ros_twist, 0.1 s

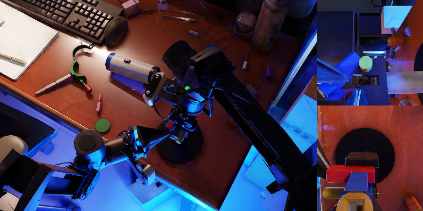R 368 -34 149, 8 15 -98, 91 -42 1, 24. L 340 12 119, 36 -93 -3, -1 3 -100, 3. Camera 2 -4 879, 48 4 -88, 2 -100 -3

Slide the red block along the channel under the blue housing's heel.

right_twist: {linear: {x: 0.000, y: 0.000, z: 0.000}, angular: {x: 0.02, y: -0.02, z: 0.00}}
right_gripper: {position: 0.023}
left_twist: {linear: {x: 0.000, y: 0.000, z: 0.000}, angular: {x: 0.00, y: 0.00, z: 0.00}}
left_gripper: {position: 0.003}
